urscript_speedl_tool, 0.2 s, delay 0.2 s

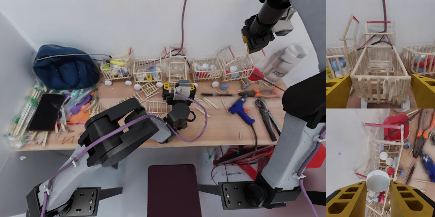R 330 325 450, 24 91 35, 25 29 -93, 28. L 80 465 370, 1 -7 100, 100 0 -1, 80. Camera 540, 3 88 47, 100 -3 0

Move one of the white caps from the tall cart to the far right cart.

speedl(in_tool([0.008, 0.001, 0.019, -0.01, -0.02, 0.01]), a=5) # right
rq_move(191) # right
speedl(in_tool([0.000, 0.000, 0.000, 0.00, 0.00, 0.00]), a=5) # left
rq_move(47) # left
